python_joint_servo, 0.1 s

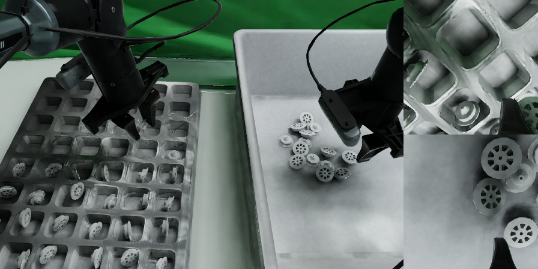R joints 11 119 -93 2 65 -96, 418 -219 52, 3 1 -100, 96 28 3, 42. L joints -19 119 -99 -6 65 -63, 423 135 83, 9 -15 -98, 73 -67 17, 27. Camera 29 33 509, 66 1 -75, 2 -100 1
right.servo_j([0.189, 2.069, -1.622, 0.031, 1.132, -1.674])
right.gripper.move(0.042)
left.servo_j([-0.335, 2.082, -1.723, -0.109, 1.133, -1.099])
left.gripper.move(0.027)

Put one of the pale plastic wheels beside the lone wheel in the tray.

right.servo_j([0.190, 2.088, -1.601, 0.034, 1.100, -1.676])
right.gripper.move(0.040)
left.servo_j([-0.336, 2.083, -1.648, -0.112, 1.041, -1.089])
left.gripper.move(0.005)
